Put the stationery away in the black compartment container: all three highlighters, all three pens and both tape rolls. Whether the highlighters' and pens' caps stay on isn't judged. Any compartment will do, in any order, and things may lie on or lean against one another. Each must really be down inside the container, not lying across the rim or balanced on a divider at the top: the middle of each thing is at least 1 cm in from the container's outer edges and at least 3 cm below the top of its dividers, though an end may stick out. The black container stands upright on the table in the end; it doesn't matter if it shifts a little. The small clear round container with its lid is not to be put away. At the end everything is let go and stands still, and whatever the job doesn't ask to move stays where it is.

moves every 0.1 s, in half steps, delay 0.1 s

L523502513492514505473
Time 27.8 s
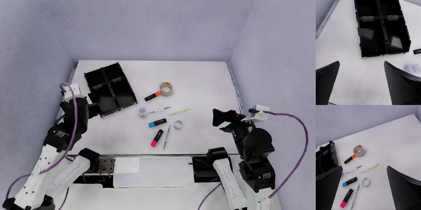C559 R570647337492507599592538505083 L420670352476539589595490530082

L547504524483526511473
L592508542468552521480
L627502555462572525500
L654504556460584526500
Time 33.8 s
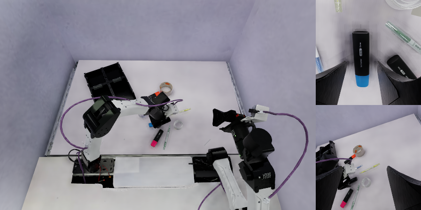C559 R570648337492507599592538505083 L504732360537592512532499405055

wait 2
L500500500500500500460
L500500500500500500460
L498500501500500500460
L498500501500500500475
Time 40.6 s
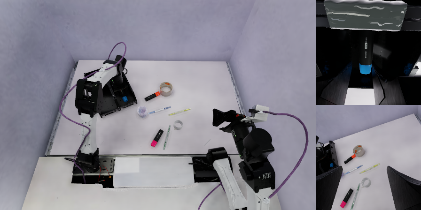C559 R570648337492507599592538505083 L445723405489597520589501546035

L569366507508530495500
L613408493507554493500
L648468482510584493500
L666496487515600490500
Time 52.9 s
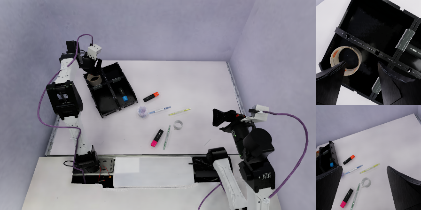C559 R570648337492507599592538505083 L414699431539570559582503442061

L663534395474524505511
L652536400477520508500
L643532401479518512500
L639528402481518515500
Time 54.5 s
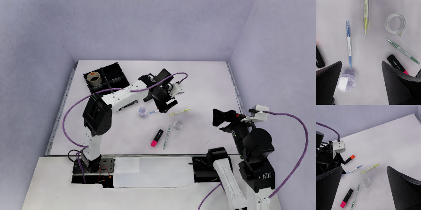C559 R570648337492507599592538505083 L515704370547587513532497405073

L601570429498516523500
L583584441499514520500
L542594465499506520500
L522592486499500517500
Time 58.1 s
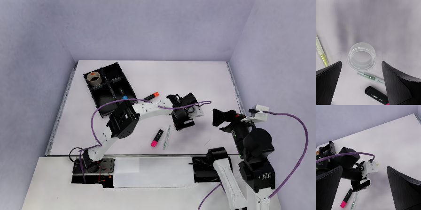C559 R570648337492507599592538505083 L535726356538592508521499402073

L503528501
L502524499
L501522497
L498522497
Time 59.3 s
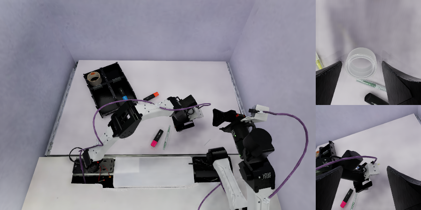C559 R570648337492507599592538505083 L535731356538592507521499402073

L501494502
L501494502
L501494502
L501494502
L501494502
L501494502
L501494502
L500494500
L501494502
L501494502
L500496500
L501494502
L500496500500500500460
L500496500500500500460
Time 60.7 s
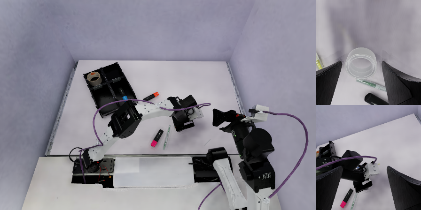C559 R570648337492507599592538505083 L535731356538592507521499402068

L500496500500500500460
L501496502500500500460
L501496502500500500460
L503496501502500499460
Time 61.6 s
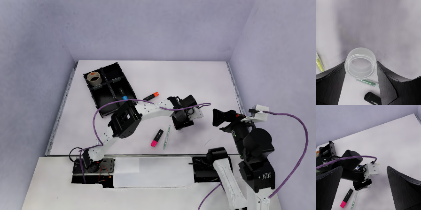C559 R570648337492507599592538505083 L535730356537593507521499402053

L438400536502490499490
L388410559500484500490
L351424586500478500490
L324450597498476504490
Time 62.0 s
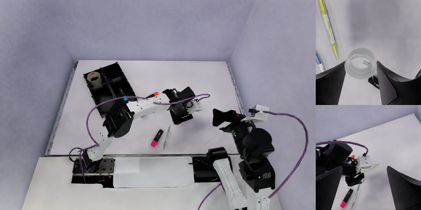C559 R570648337492507599592538505083 L529716361539591510525499403053

L320470594497478507490
L330478583497480507490
L334478576496484505490
L336474574496482505490
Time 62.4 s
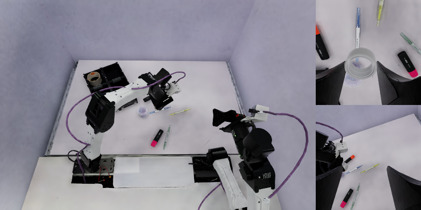C559 R570648337492507599592538505083 L502708378537592517541500409053

L333472577497482502490
L331476575495480503490
L336476574497480502490
L349476573498478501490
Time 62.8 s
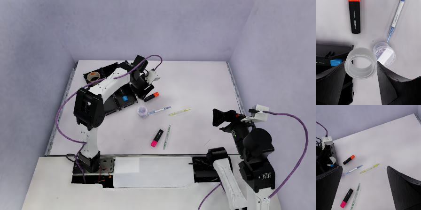C559 R570648337492507599592538505083 L476704392533592521555500416053

L363480571500478500490
L388510555497480499490
L409540543493482500490
L448586522488490500490
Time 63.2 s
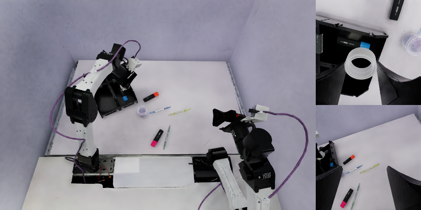C559 R570648337492507599592538505083 L454697404530591530567502426053

L477614513488498500490
L499628503493504500490
L506636498494506499490
L508616502497506499490
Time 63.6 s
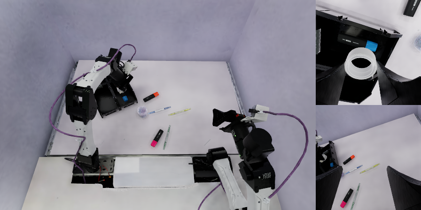C559 R570648337492507599592538505083 L450709405528592527570500428053

L512596507502506499490
L510566508
L505548504
L504538499497504499514
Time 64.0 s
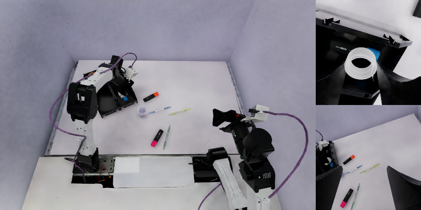C559 R570648337492507599592538505083 L450719405528592527570500428053

L504536495496504501510
L503538491493504500510
L502536489493504500500
L502526489493504500500
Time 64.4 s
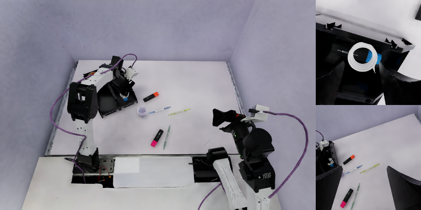C559 R570648337492507599592538505083 L450721406529592528569501428064

L503512493
hold
L502496499
hold
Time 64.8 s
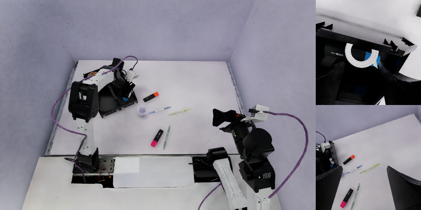C559 R570648337492507599592538505083 L450724405529592525568499427064

L500496500
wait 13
L499496503
L499496503
L499496503
L499496503
L499496503
L499496503
L499496503
L499496503
L499470503
L499444503
L500406500
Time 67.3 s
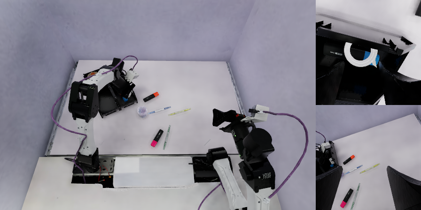C559 R570648337492507599592538505083 L450723405529592525568498427064

L499382496
L508386487
L518400483498504501500
L552444478497510502483
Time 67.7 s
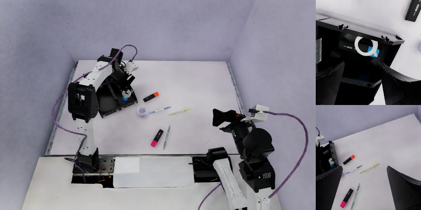C559 R570648337492507599592538505083 L452708408530591527568500426064

L584482476494514502483
L624518481492518503488
L645542491492520503500
L650566499492516505500
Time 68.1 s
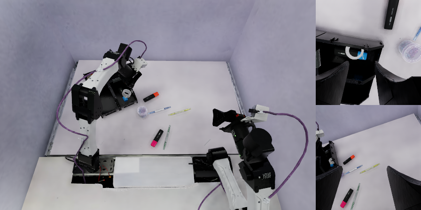C559 R570648337492507599592538505083 L467700407534590526560501420047

L641578500490512507500
L606586502493506507500
L580590505497502507500
L537586505497498507500
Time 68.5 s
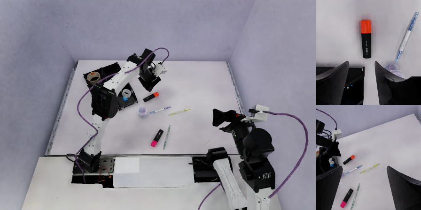C559 R570648337492507599592538505083 L491710405536591519549498413047

L517578515501496504500
L500560519502494503500
L494552513501494504500
L491544508499494506500
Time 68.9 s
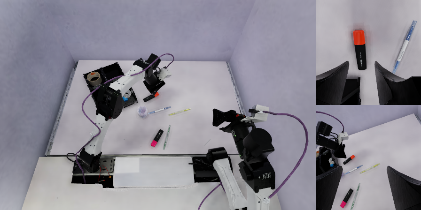C559 R570648337492507599592538505083 L496716406537591519548499412047

L490540507497494507500
L488542503497494507500
L489542502497494507500
L489538502497496507500
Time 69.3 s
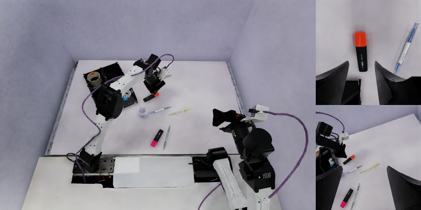C559 R570648337492507599592538505083 L496717406536591520549499413047

L492524503498496504500
L495508503
L497498502
L498494501
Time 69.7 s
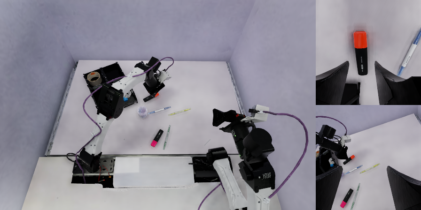C559 R570648337492507599592538505083 L495722406534592519550499414047

L498492501
L498494501
L497494499
L497494499
L498494501
L498492501
L498492501
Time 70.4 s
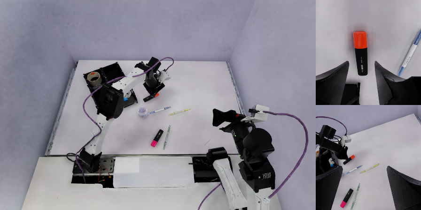C559 R570648337492507599592538505083 L495722406533592519551499414047

L500492500
L500492500
L500492500
L500492500
L502492499
L500492500
L502494499
L498512501500496500500
L495530503502490499500
L495544503502490499500
L497548507502492499500
L504528517508496497500
L508520519509496496500
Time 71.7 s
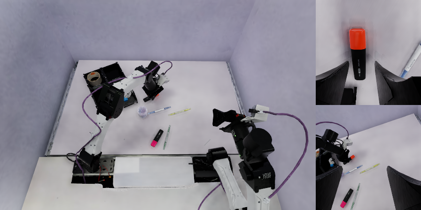C559 R570648337492507599592538505083 L494729405532593517553497415047

L504516514506498498500
L502510511
L502504511
L502506511
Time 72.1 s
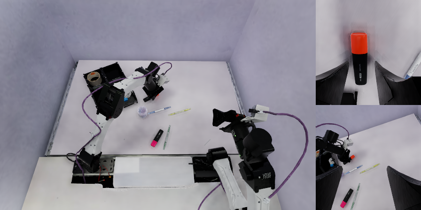C559 R570648337492507599592538505083 L494730405533592519554498416047

L501504509
L500506507
L501506504
L499506503
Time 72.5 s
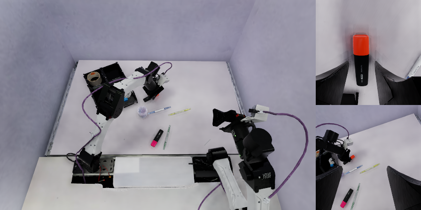C559 R570648337492507599592538505083 L494730407533592521554499416047

L499506498
L499506498
L499506498
L499506498
L499506498
L499506498
L499506498
L499506498
L499506498
L499506498
L499506498
L501506497
L501506497
L501506497
L501504497
L501504497
hold
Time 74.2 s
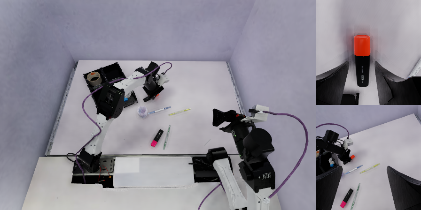C559 R570648337492507599592538505083 L494731407533592521554500416047

hold
hold
L500500500500500500460
L500500500500500500460
L502500499500500500466
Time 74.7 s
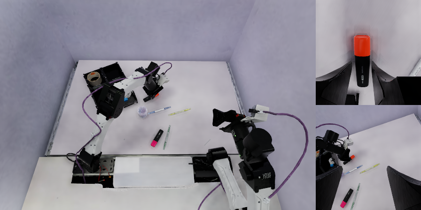C559 R570648337492507599592538505083 L494731407533592521554500416030

L500500500500500500475
L500500500500500500475
L500500500500500500475
L500500500
hold
L499472498
L499442498
L492388496500498500490
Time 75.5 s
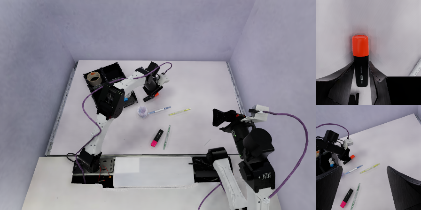C559 R570648337492507599592538505083 L494730407533592520554499416025

L487336499502496499490
L452320493497474499490
L411326482489454502490
L357368465477426508490
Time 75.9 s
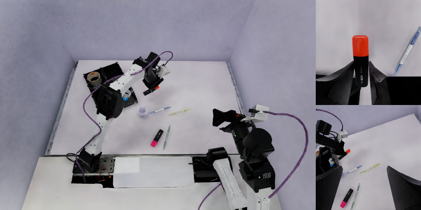C559 R570648337492507599592538505083 L493712408533592523558499418026

L325382460474404508490
L314398457478392507490
L317410455483386507490
L323438453486384507490
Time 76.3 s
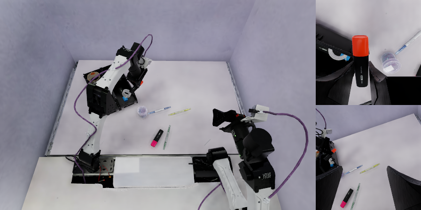C559 R570648337492507599592538505083 L472702406520596521584494446025

L332460460487384506490
L334482463490386507490
L335490467494388509490
L347496471500408507490
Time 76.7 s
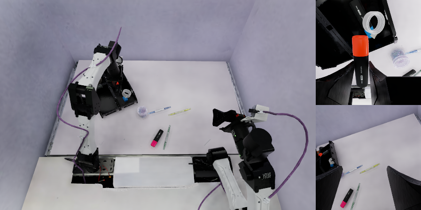C559 R570648337492507599592538505083 L442700399503599516600496508025

L363496480507428507490
L400514489512454504490
L430530498515470505490
L468550506515486505490
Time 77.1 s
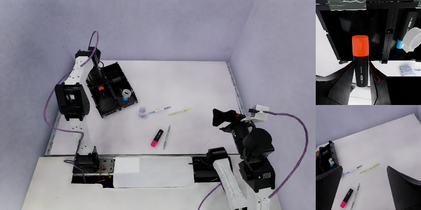C559 R570648337492507599592538505083 L421706393494599510590501544025

L492560517515496505490
L504560524517500503490
L506560527517502503490
L509552525515504505490
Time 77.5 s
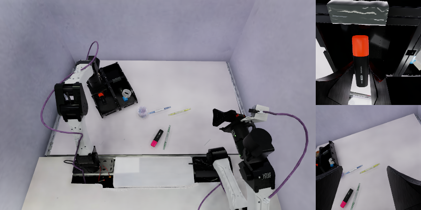C559 R570648337492507599592538505083 L419719392494599510588500548025

L508544523512504504490
L506526520509504503490
L505514516507504503490
L505504508505502504514
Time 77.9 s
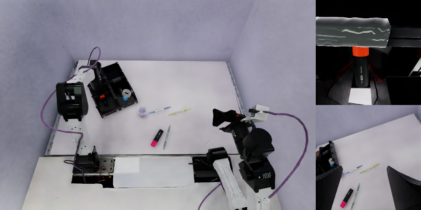C559 R570648337492507599592538505083 L419726394494599515588498548026

L507498503502502503510
L507498500502502503509
L506496498
L504496499
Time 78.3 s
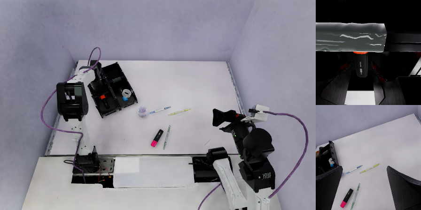C559 R570648337492507599592538505083 L419726395493598516588498548035

L502494499
L498494501
L498494501
L498494501
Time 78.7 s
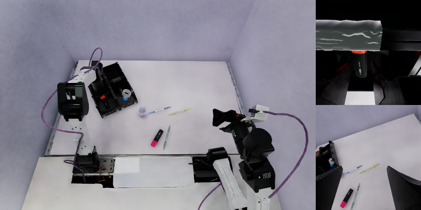C559 R570648337492507599592538505083 L420727395492598516588499547035

L500494500
L500494500
L501494502
L499492503
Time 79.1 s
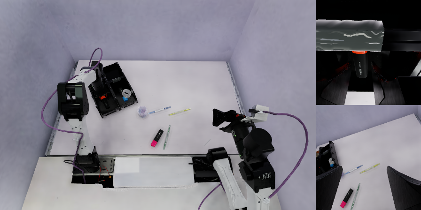C559 R570648337492507599592538505083 L420727394492598516588499547035

L499492503
L499492503
L499492503
L499494503
L501496502
hold
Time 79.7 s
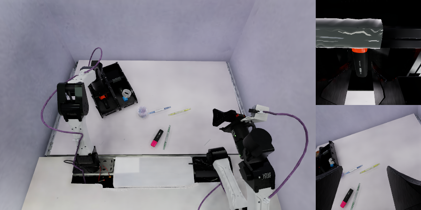C559 R570648337492507599592538505083 L420726395492598517588499547035

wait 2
L500472500
L500444500
L505398497500502500500
L511362495500504500500
L543376467500514500500
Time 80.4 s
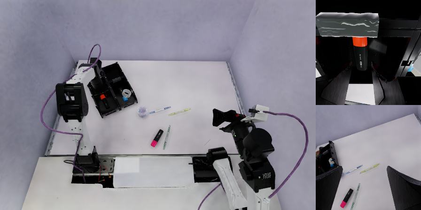C559 R570648337492507599592538505083 L420718395492598518588499547035

L574410434497522502500
L612464400495534503520
L631504385493540504520
L635526385496542505515
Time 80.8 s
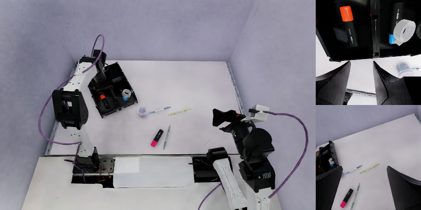C559 R570648337492507599592538505083 L432703388494597523594497535047

L633528400504542507500
L633526415512544504500
L634522419516546502500
L635522421517546501500
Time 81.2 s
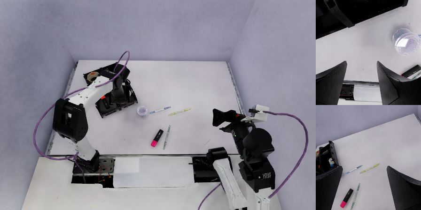C559 R570648337492507599592538505083 L455705369499597524600499508055

L635522421516546499500
L636522420516544499500
L635524418515544497500
L634526419515542497500
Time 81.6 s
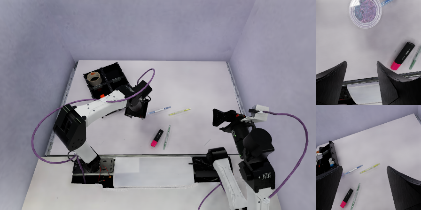C559 R570648337492507599592538505083 L475707356507595530598499481055

L630534421512540497500
L611554436507532500500
L597574451504524502500
L567578478504514502500
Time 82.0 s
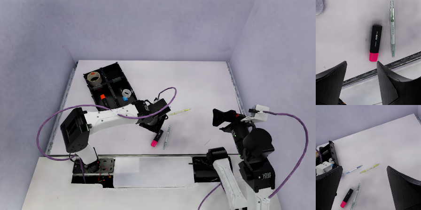C559 R570648337492507599592538505083 L497710339519593532589498454055

L546574496504506502500
L524556508
L510544508
L501536509
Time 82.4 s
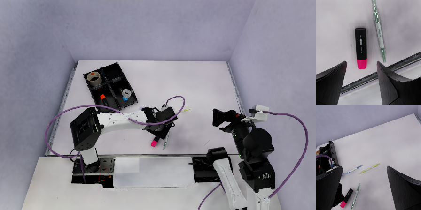C559 R570648337492507599592538505083 L504717337522592532586497450055

L497532507501498504500
L496532505500498507500
L493532504500498507500
L495526503500498507500
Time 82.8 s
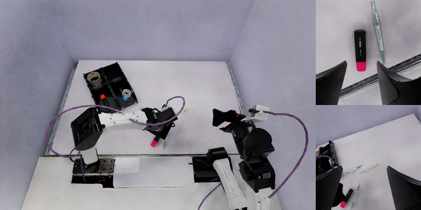C559 R570648337492507599592538505083 L504718338522592533586497450055

L497518502
L498508501
hold
hold
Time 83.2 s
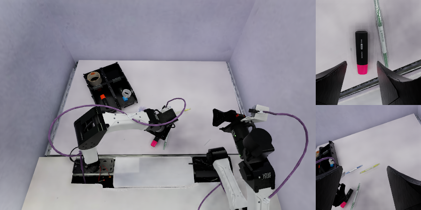C559 R570648337492507599592538505083 L504721338519592533587500450055

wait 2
L497518499
L494538499
L494550499
L497554499500498500500
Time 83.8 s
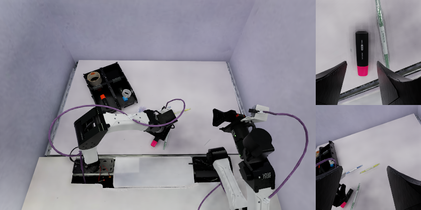C559 R570648337492507599592538505083 L503724338519592533587500451055

L507538503
L509526503
L511512505
L508504504
